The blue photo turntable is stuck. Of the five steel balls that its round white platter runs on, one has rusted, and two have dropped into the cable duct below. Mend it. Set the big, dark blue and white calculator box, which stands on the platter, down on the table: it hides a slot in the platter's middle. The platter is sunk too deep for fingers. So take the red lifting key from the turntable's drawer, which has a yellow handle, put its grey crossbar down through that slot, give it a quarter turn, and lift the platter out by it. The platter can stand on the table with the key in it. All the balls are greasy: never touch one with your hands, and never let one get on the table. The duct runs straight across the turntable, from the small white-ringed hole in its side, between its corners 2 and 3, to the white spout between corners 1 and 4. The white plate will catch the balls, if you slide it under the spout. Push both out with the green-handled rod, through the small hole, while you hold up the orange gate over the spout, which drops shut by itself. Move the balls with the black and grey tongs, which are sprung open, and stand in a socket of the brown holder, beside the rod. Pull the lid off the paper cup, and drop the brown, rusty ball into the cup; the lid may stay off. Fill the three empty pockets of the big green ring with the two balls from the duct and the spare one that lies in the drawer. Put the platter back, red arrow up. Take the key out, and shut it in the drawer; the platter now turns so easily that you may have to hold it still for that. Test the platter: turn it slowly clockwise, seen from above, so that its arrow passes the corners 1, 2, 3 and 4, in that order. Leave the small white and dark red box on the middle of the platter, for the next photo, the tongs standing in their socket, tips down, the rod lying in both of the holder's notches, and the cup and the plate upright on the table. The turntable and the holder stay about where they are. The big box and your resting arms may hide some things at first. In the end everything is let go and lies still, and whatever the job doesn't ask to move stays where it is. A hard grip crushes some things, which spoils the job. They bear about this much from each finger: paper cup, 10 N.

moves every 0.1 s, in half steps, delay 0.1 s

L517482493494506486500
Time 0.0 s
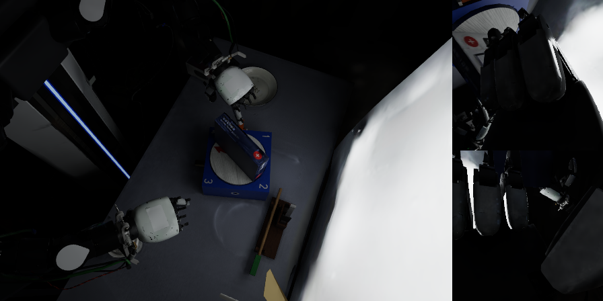C566 R463689295491567573402508480094 L503698377464586463572500431094

L535462488489510474500
L540454485489516467500
L538454487489518467500
L531456487489522469500
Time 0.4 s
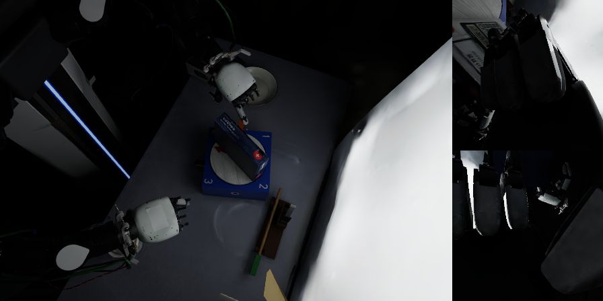C566 R463689295491567573402508480094 L508691373474587458564483425094

L528456486490524472500
L528460486492526472476
L524462484491526476476
L522464484490528478484
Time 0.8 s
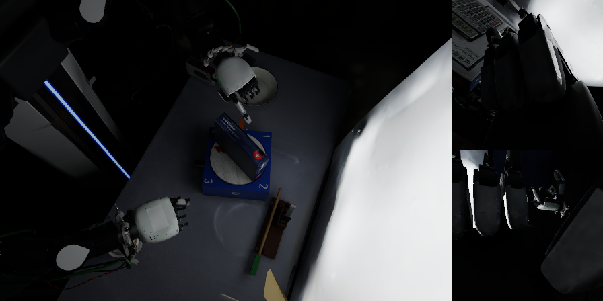C566 R463689295491567573402508480094 L512683369482588455545467417083

L518468483492532479495
L516472482494532479500
L517474480493532481500
L515476478493534481500
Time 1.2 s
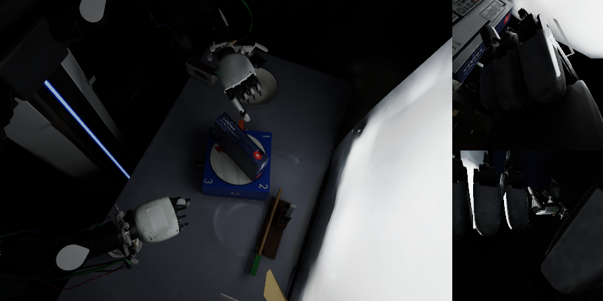C566 R463689295491567573402508480094 L513677365483588455521458412073

L513480477495534482500
L512484476497534482500
L510486474497534482500
L508488473498534485500
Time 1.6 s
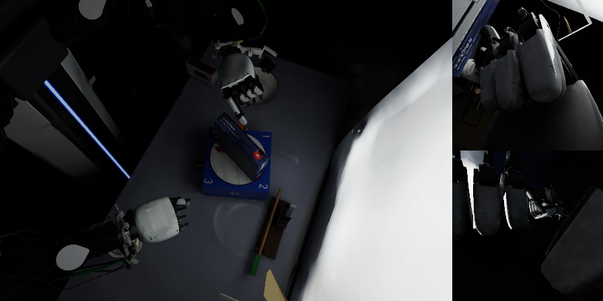C566 R463689295491567573402508480094 L514674360482588457495455411073

L507488471498534485500
L505488470501534484500
L503488470503536484500
L502486467505534483500
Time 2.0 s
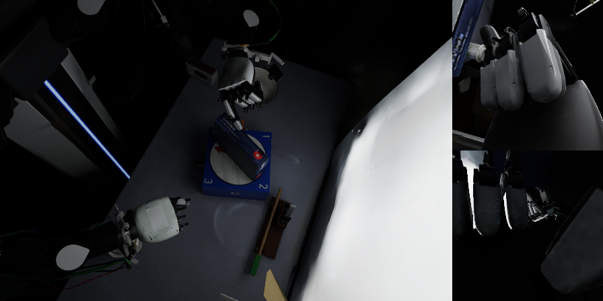C566 R463689295491567573402508480094 L514672355481591463469458414073

L502484465508534481500
L501480465510532482500
L499478464512532483500
L496476465514530481500
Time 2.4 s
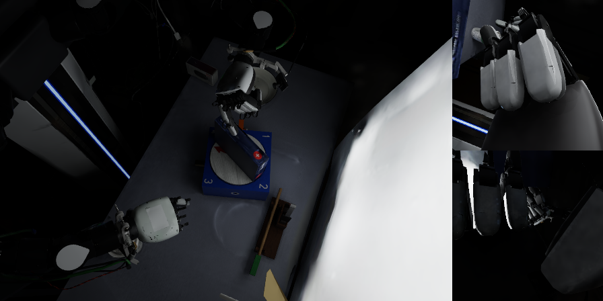C566 R463689295491567573402508480094 L514670349484595474446470421073

L494476465517530480500
L494476465520528481500
L492476466523526480500
L494490473515518486500
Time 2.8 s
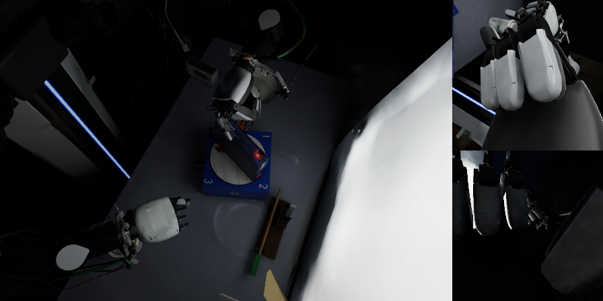C566 R463689295491567573402508480094 L513666344493599491430488430073

L493502481507512492500
L498516493506508495500
L501520498508506494500
L499520497508506494500
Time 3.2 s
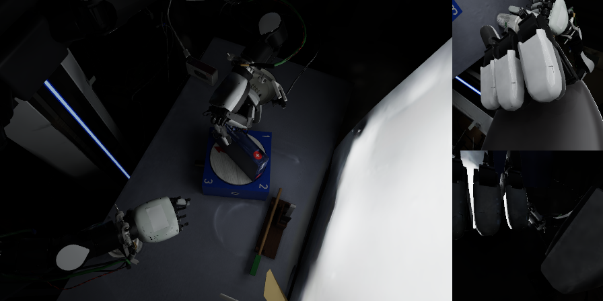C566 R463689295491567573402508480094 L512666340498600496424496435073

L497514497505504497500
L498508499
L501506503
L501504504
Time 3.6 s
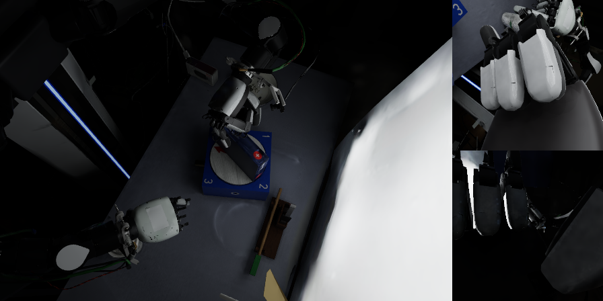C566 R463689295491567573402508480094 L512667339500600498423499436073

L501504504
L501504504
L499504502
hold
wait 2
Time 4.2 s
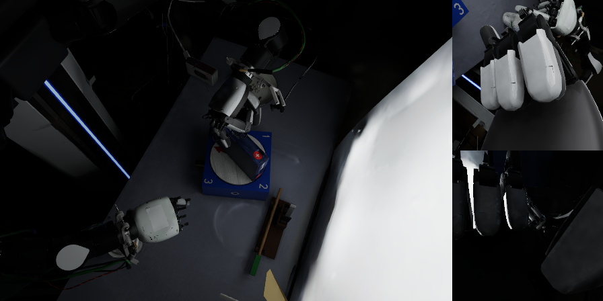C566 R463689295491567573402508480094 L512668340500600499423499436073

hold
L500520500
L500536500
L499542502
L500524500
L500516500
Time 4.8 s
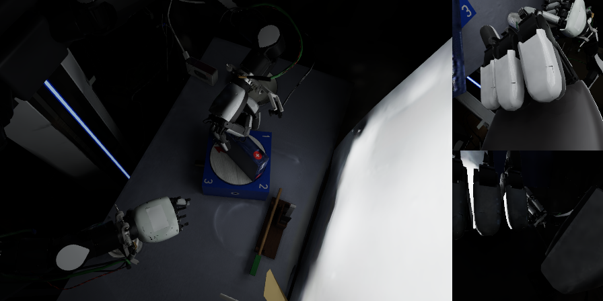C566 R463689295491567573402508480094 L512674340500600500422500437073

L499516497
L500520500
L500518500
L500514500
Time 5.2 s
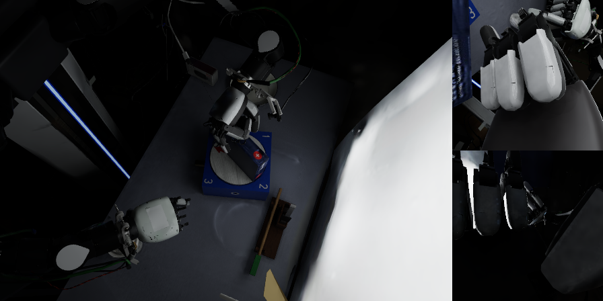C566 R463689295491567573402508480094 L512677340500600500422500437073

L501514498
L501514498
L501510498
L500504500500500500460
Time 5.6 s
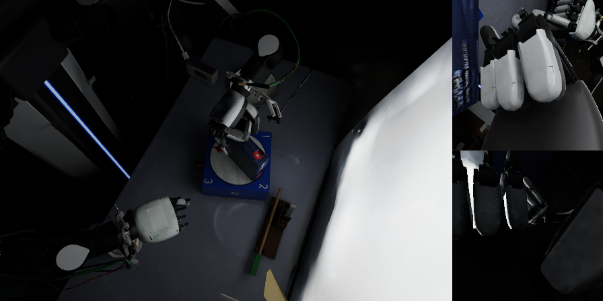C566 R463689295491567573402508480094 L512680340500600500422500437073

L499498497500500500460
L499498497500500500460
L499498497500500500460
L501498498500500500470
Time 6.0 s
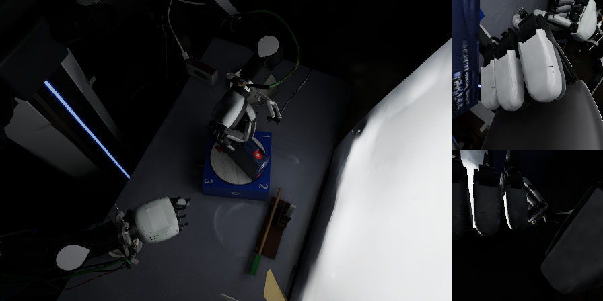C566 R463689295491567573402508480094 L512681340500600500422500437035

L501498498498500499470
L501500498498500499470
L500500500
hold
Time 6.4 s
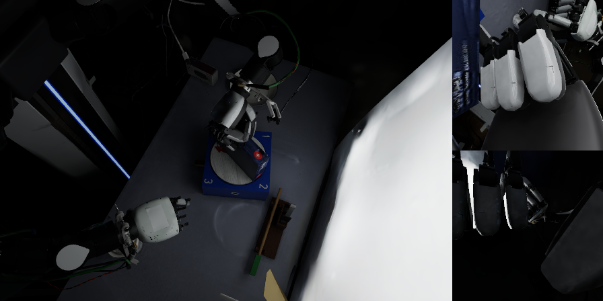C566 R463689295491567573402508480094 L512681340500600500422500437035

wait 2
L512476510499496502490
L528454519497490503490
L549462532493482502490
L563482540489478501490
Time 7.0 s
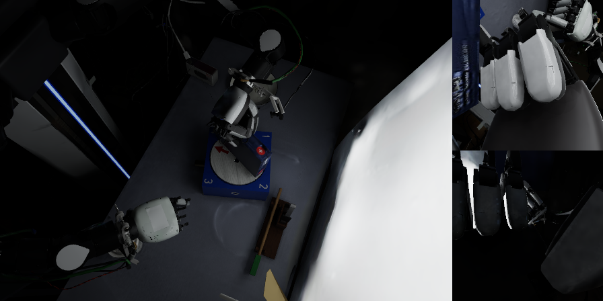C566 R463689295491567573402508480094 L514677342499600500424500435035

L569500549491476501490
L546500533495482503490
L544498533495482503490
L550498534493480502490
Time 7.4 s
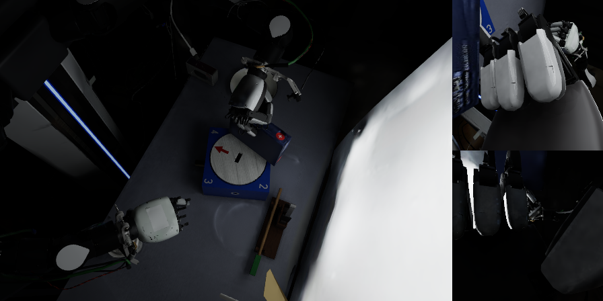C566 R463689295491567573402508480094 L525677350500600497434498425035

L560498542493476502490
L546498533496480501490
L546498533496480501490
L552498535496480501490
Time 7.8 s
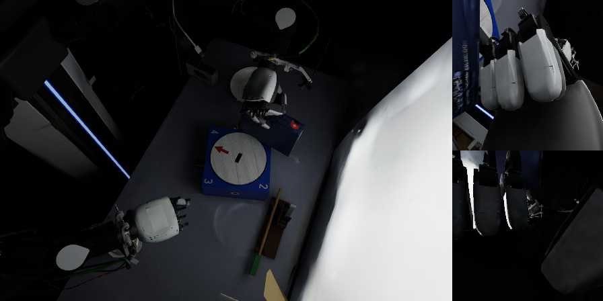C566 R463689295491567573402508480094 L534678357500600495444496417035

L560500542497476501490
L546498529497482501490
L544506528497482501490
L550514528497480501490
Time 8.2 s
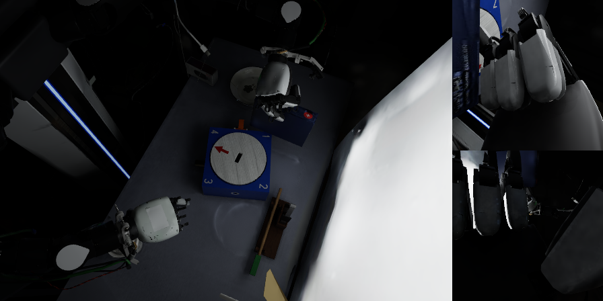C566 R463689295491567573402508480094 L544679363501600495455496411035

L558522535499476502490
L544512526499482502490
L543518522499484502490
L550526520499480502490
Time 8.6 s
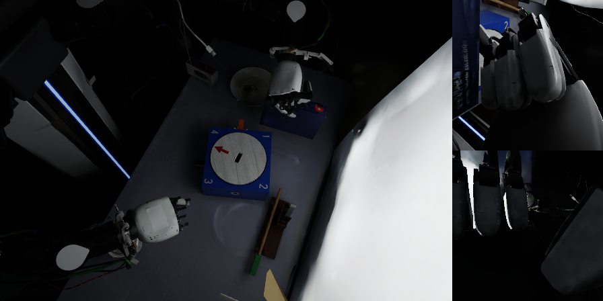C566 R463689295491567573402508480094 L553683369501600496467496406035

L558538522503476503490
L541524517501484503490
L541524515500484500490
L545532516500480500490
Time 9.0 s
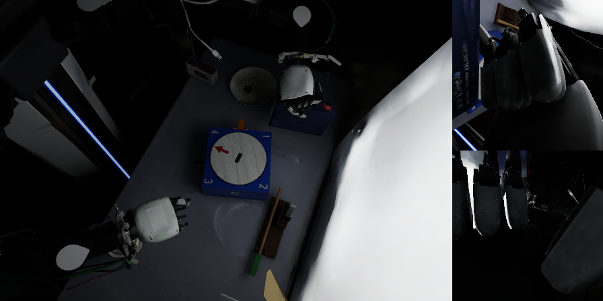C566 R463689295491567573402508480094 L561689373500600498478498403035

L548540519504480499490
L536526513504486499490
L520524504500492500490
L510526501496496501490
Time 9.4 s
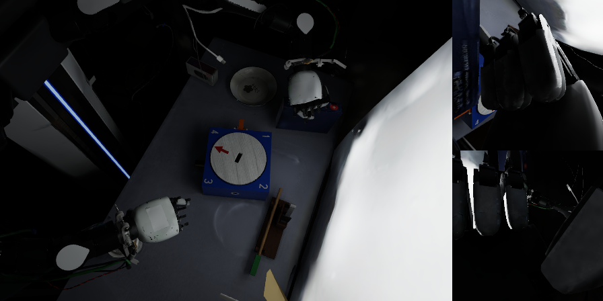C566 R463689295491567573402508480094 L568696375500600501488501401035

L506530502
L506524502500498500490
L506516500
L506510500
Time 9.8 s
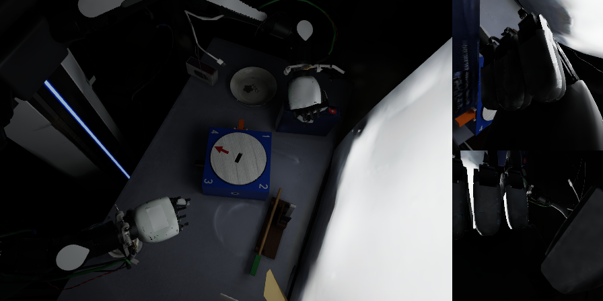C566 R463689295491567573402508480094 L569702375500600501488501401035

L506506502
L506504502
L504504501
L504506501
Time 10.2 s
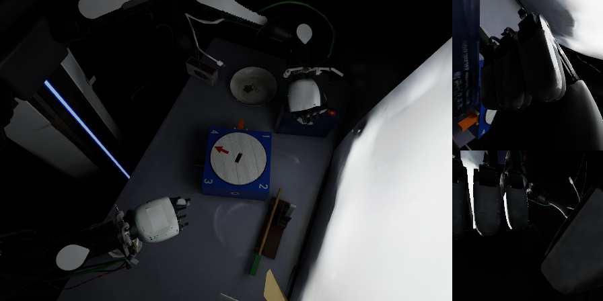C566 R463689295491567573402508480094 L569705376500600502489502401035

L502506501
L502502501498498499540
L501500498499498502540
L503500499500498500531
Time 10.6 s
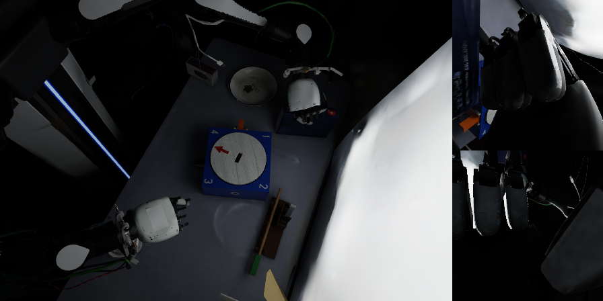C566 R463689295491567573402508480094 L569705376500600500489500401042

L501500498500500500519
L500500500500500500511
L498500499499500502507
L498500499500500500506
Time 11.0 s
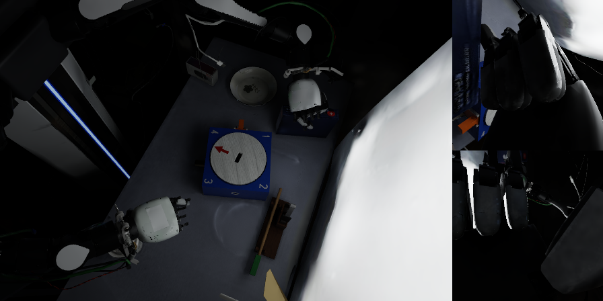C566 R463689295491567573402508480094 L570705376500600500490500400063

L500500500500500500505
hold
hold
hold
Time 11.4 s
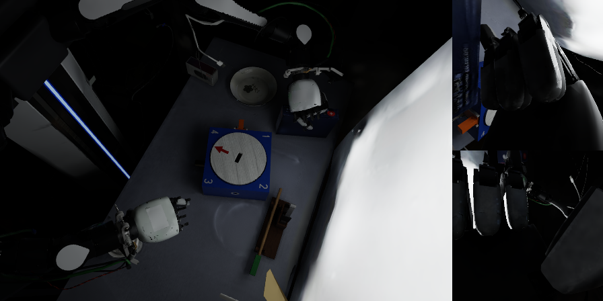C566 R463689295491567573402508480094 L570705376500600500490500400064

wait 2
L499462504497498501500
L498424508
L492422533487486502500
L484444558479474506500
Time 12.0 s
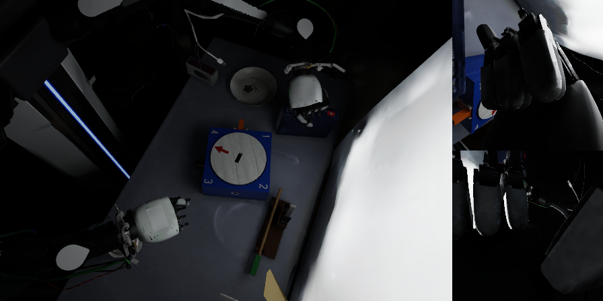C566 R463689295491567573402508480094 L568698375498600497491497400064

L484482560491480508500
L477498560497480510500
L473504559493474510500
L473508546497482510500
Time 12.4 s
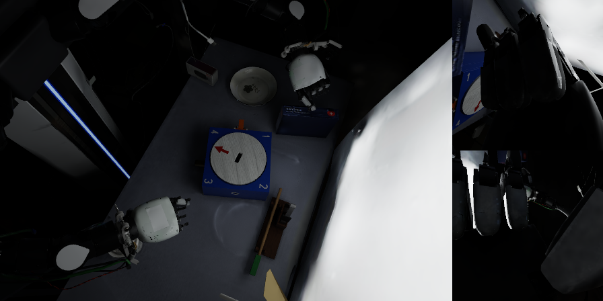C566 R463689295491567573402508480094 L566692385494599486509487401064

L474514557501478511528
L473514561498470512528
L473518548503480511522
L473520548505480510513
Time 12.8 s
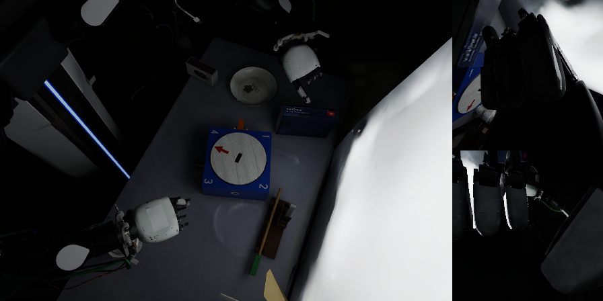C566 R463689295491567573402508480094 L562695396490598483526486404081

L471522552503470511509
L461534565506466514506
L458534567506464514505
L457534564506464514505
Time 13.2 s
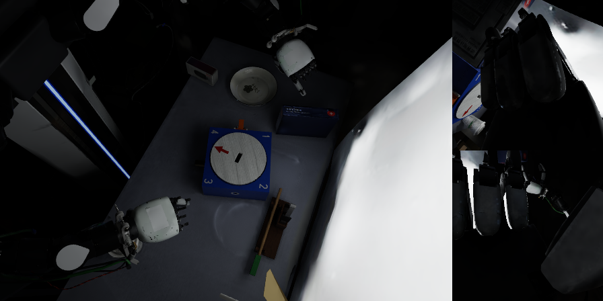C566 R463689295491567573402508480094 L557699406487597481546489412087

L455534564507464513500
L456534562505464512500
L456534562503462511500
L456532562504462508500
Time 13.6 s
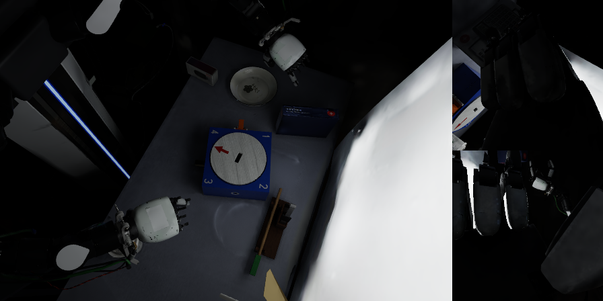C566 R463689295491567573402508480094 L551705418486597479568495427088

L455532564502464507500
L467522538500478506500
L469520539503478505500
L467522546501470503500
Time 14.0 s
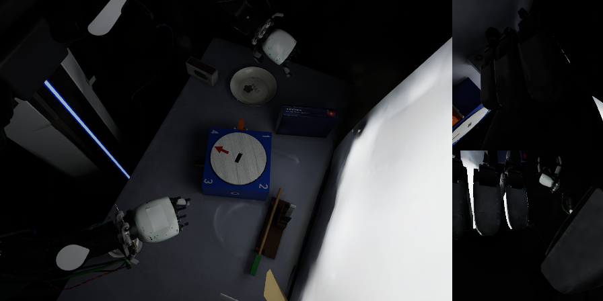C566 R463689295491567573402508480094 L545709429487597477583498444088

L472520537501478503500
L468520534501480504500
L472520537499478502500
L473518540501478503500
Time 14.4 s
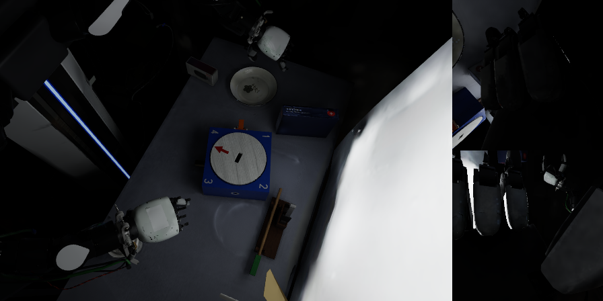C566 R463689295491567573402508480094 L540712436491596475591498458088

L478516524501486503500
L484518518499490502500
L489518515500492500500
L489520515502492501500
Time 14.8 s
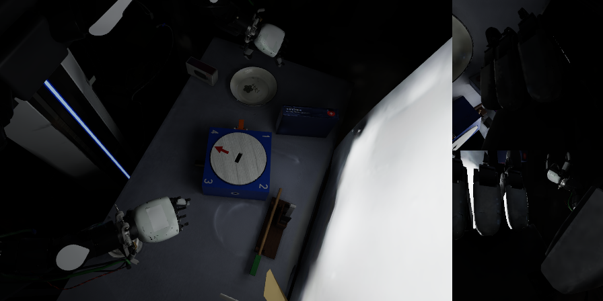C566 R463689295491567573402508480094 L537715441492596475595499468088

L490518512499494502500
L493514508499494502500
L493514508
L495512509500494500500
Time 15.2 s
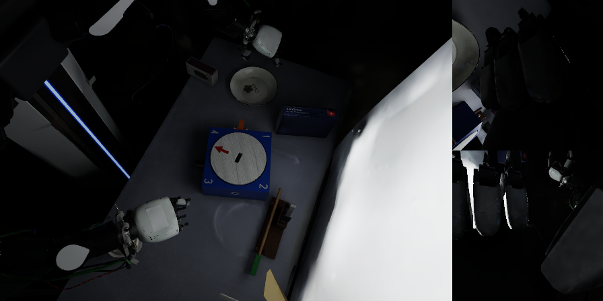C566 R463689295491567573402508480094 L536718443493596475596500471088

L495512511500494500500
L496508507
L499504504
hold
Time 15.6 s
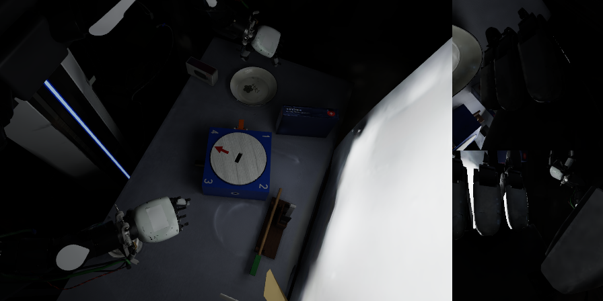C566 R463689295491567573402508480094 L535720444493596474597500474088

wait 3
R525512487498506499500 L500518500
R548524475498512499500 L499538497
R562534469497516501500 L497550495
R543528478497510501500 L495540496
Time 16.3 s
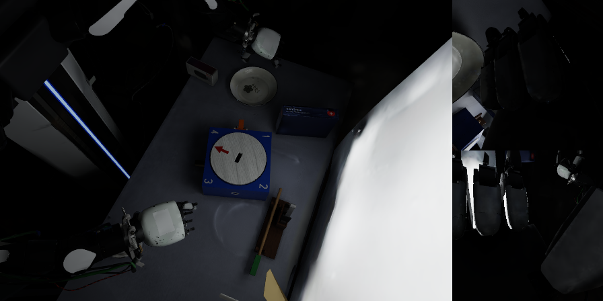C566 R469691292496568573401509485094 L535723445494597475596499474088

R544526480495510503460 L493526489
R554528475492514506460 L493518481
R565530472491516508460 L491516474
R550520482494510505477 L491512481
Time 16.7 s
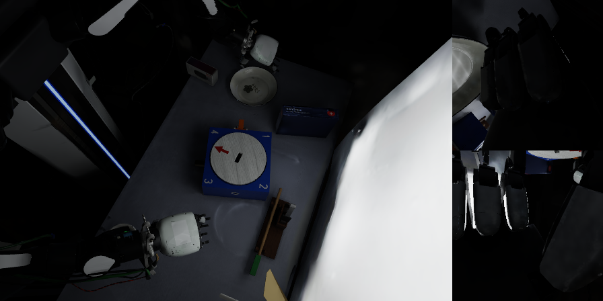C566 R478697286500571570400505494062 L535728443494597476597500474088

R551518484494510506488 L484510472
R560522477489514509500 L480506462
R572524472486518512500 L477504451
R551518484491512510500 L482504465
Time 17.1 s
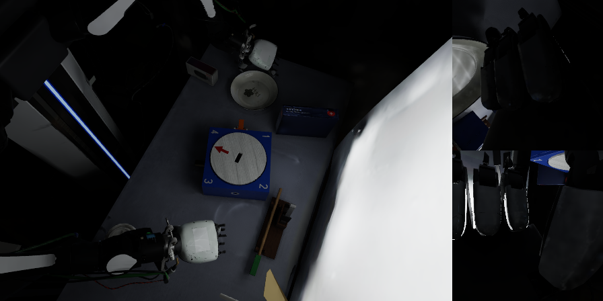C566 R488701282502576565400500503045 L533729438495597476597498474088

R550516486491510510500 L478504462
R559520479488514513500 L478502456
R569522473487518515500 L474502442
R573522474489516515500 L474502442
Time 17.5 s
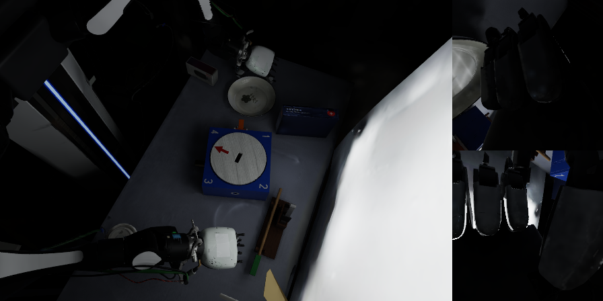C566 R498705277502581559401493513045 L530729431495597476597498474088

R575522475491514516500 L474504444
R575522473491516516500 L474504444
R554516481495512511500 L479504460
R553516483495510511500 L482504465
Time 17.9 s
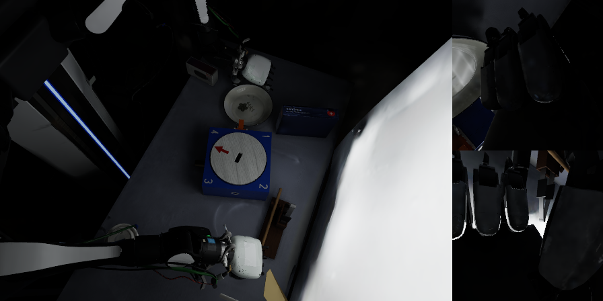C566 R510709271499585552404484523045 L527729422495597476597498474088

R557516478496510513500 L484504472
R561516473495512511500 L483504467
R554512481498512508500 L484504470
R535508490498508506500 L486504479
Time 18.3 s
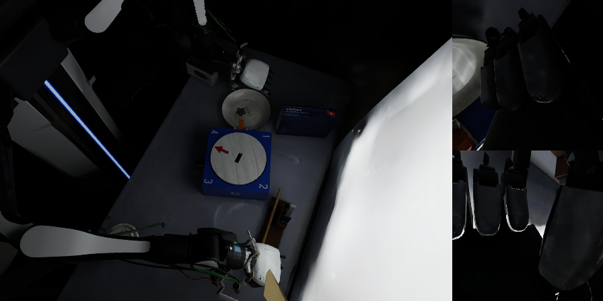C566 R519712266495587550407478529045 L525729417495597476597498475088

R523514494499506504500 L488504484
R516518495497504503500 L488504484
R514520494 L489504482
R511518497499504502500 L488504484
